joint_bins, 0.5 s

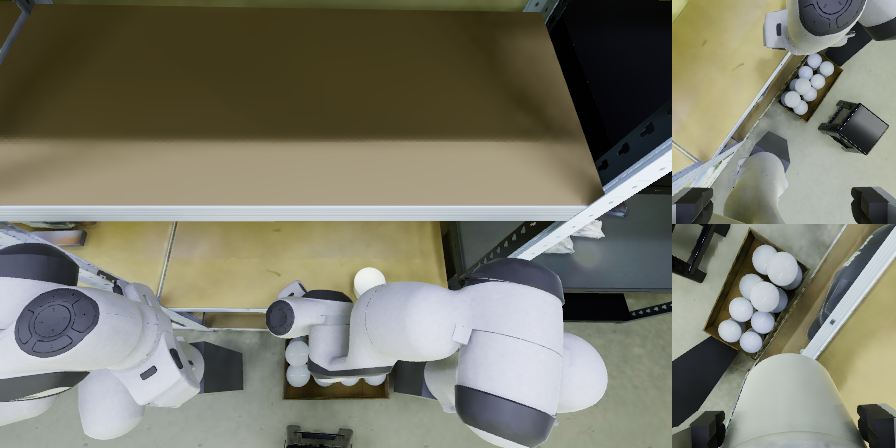R joints 13 7 -19 -149 -20 142 9, 145 -15 100, 19 -26 -95, 81 59 0, 76. L joints 8 -77 -3 -154 -2 79 25, 33 224 442, 2 -2 -100, -81 -59 0, 78. Camera -23 -48 1092, 41 0 -91, 2 -100 1

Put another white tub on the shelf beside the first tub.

114 137 119 133 118 140 102 212 128 128 128 128 128 128 128 255
